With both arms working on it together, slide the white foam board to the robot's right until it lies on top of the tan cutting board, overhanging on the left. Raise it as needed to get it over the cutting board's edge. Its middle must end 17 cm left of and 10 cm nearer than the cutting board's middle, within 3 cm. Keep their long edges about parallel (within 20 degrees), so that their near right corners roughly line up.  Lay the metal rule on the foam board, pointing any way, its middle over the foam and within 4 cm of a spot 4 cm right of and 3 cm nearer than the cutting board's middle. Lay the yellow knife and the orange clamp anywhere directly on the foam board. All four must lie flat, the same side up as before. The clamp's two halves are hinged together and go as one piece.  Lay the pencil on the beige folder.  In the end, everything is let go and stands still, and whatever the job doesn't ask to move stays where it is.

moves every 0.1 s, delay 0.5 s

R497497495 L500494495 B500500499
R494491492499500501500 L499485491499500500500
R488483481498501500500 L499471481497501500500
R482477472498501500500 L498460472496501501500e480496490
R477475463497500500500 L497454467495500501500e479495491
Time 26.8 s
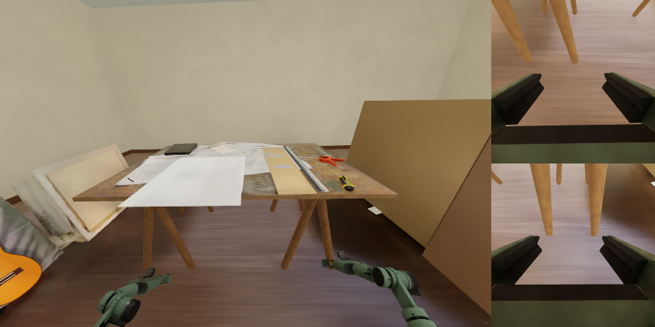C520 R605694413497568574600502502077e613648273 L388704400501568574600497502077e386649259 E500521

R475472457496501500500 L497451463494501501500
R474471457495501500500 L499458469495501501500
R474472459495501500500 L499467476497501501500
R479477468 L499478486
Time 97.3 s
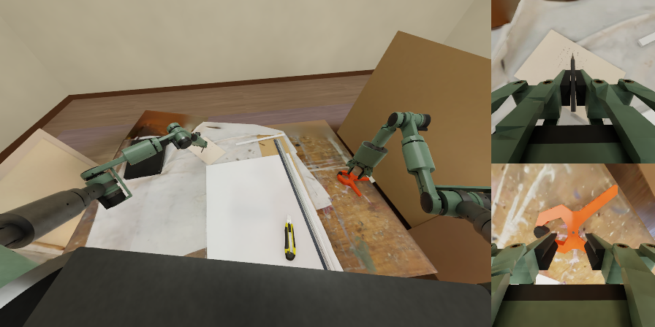C549 R637681378500600499574499433040e634613304 L430678439511582556598500481006e374607330 E505550

R502515501500497499500 L501513500
R502513501 L502518500
R501511500 L502522501501500501500
R501506500 L501520500
L501514500
L500510500
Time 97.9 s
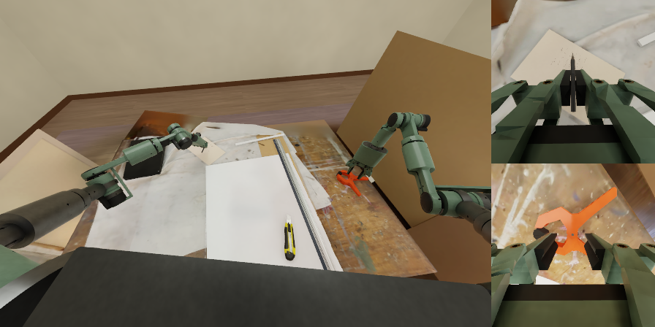C549 R637682378500600500575500434040e634613304 L431679439511582556598500481006e375608330 E505550

L500508500
L500505500500500500522
L500501500500500500522
L500500500500500500517
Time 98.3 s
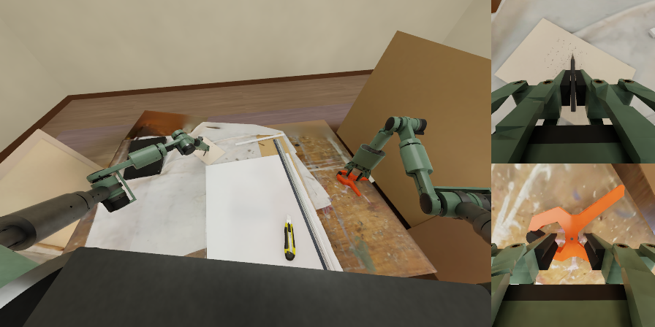C549 R637686378500600500576499434040e634614303 L431687440510582557598501481006e378610328 E505550

hold
hold
hold
hold
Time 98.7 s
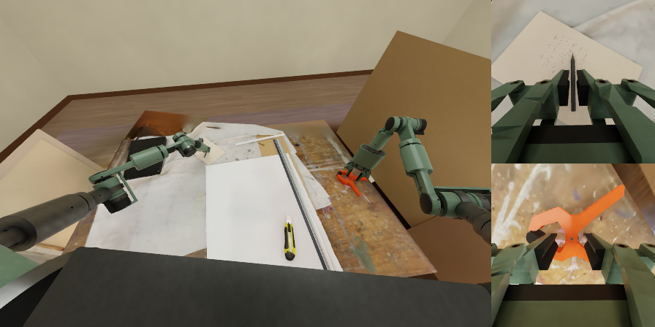C549 R637686378500600500576499434040e634614303 L431689440510582557598501481017e379611328 E505550

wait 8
R500504500500498501500 L499495496
R500509499 L498489492
R500511499 L495479485
R500512499 L491471479
R500511500 L475475475
R500509500 L460481472
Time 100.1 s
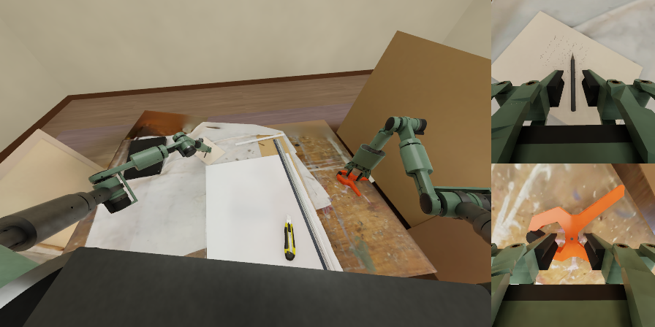C549 R637686379500600500576500435040e634614303 L432689439510582557598501481027e378611328 E505550

R500505500 L453484471
L450486470
L451487471e458495469
L453487472e461494469
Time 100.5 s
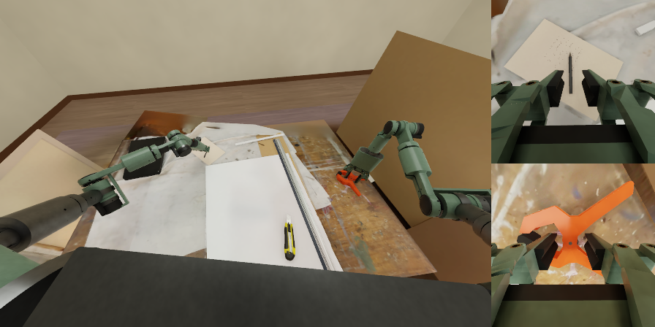C549 R638691378500600500577500436040e634615302 L430680432511582557598500480027e370611325 E505550

L463490478
L472493484
L482496490
L489498494
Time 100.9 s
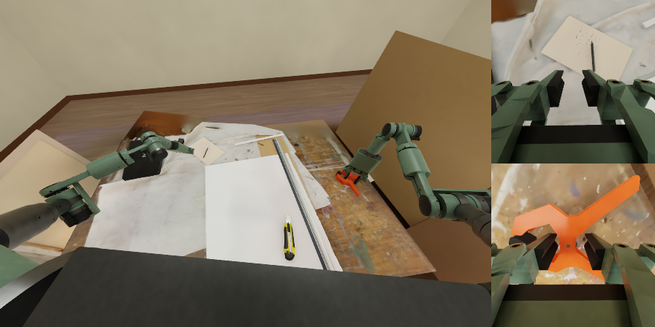C549 R637693378500600500577500436040e634615302 L413673421511581557598500481027e352609316 E505550

L496499497
hold
hold
hold
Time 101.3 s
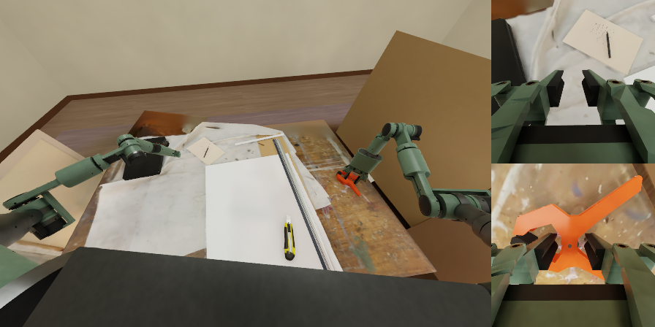C549 R637693378500600500577500436040e634615302 L396668411510582557598501481027e338606305 E505550

R500500500500500500460
R500500500500500500460
R500500500500500500472
R500500500500500500480
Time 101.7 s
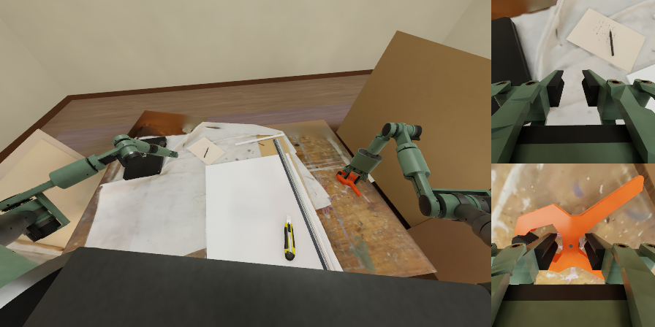C549 R637693378500600500577500436040e634615302 L394668410510582557598501481027e336605303 E505550

R500500500500500500480
R500499500500500500480
R500493500
R500487500
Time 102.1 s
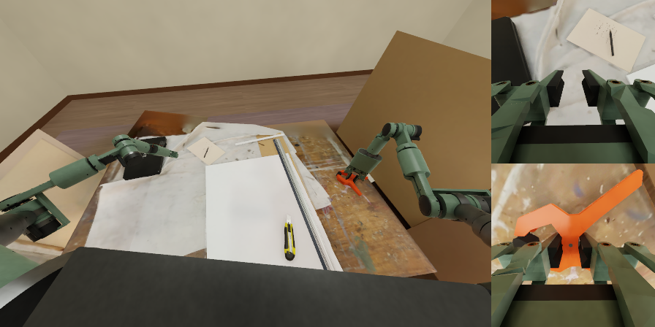C549 R637693378500600500577500436021e634615302 L394668410510582557598501481027e336605303 E505550

R500481500
R500476500
R500482500
R500490500
R500495500
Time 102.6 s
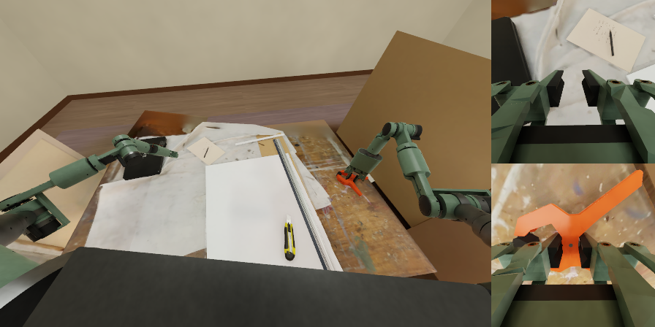C549 R637691378500600499577500436021e634615302 L394668410510582557598501481027e336605303 E505550

hold
hold
hold
R492500499
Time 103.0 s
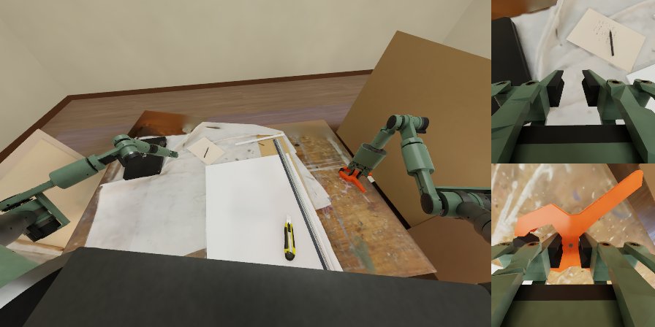C549 R637684378500600499577499437021e635614303 L394668410510582557598501481027e336605303 E505550

R485500498
R470500496
R458500494
R447501493
R440501492
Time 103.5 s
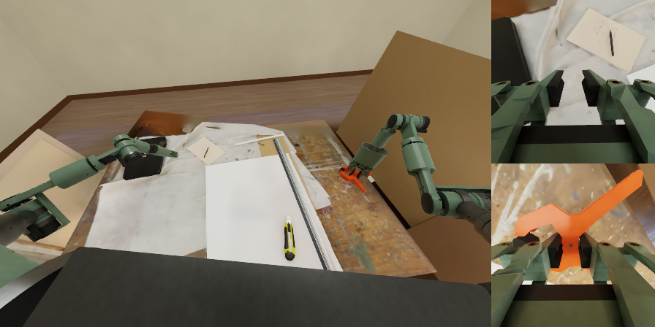C549 R637683378500600499577499436021e634614303 L394668410510582557598501481027e336605303 E505550

R438500491
R438500491
R438501491
R438500492
